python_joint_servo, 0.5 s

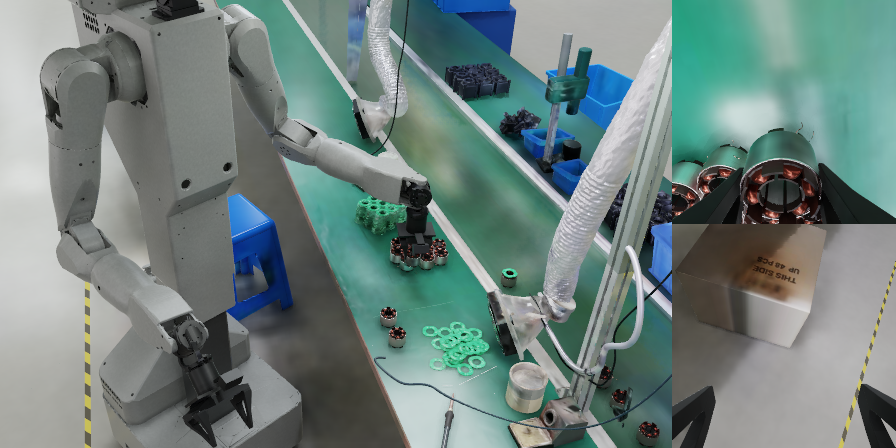R joints 5 -10 1 96 1 -37 0, 603 -291 156, 80 -9 -59, 3 -98 18, 89. L joints -12 25 14 -92 -60 39 86, 384 498 83, -1 -1 -100, -62 -78 2, 44. Torso joints -151. Base. Camera 1449 -777 1317, -61 56 -56, 67 74 0
right.servo_j([0.094, -0.167, 0.017, 1.674, 0.018, -0.652, -0.008])
right.gripper.move(0.089)
left.servo_j([-0.204, 0.443, 0.252, -1.599, -1.049, 0.684, 1.503])
left.gripper.move(0.044)
torso.move(-0.151)
base.move(0.000, 0.000, 0.000)

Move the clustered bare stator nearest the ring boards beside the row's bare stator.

left.servo_j([-0.204, 0.430, 0.239, -1.618, -1.080, 0.735, 1.503])
left.gripper.move(0.032)
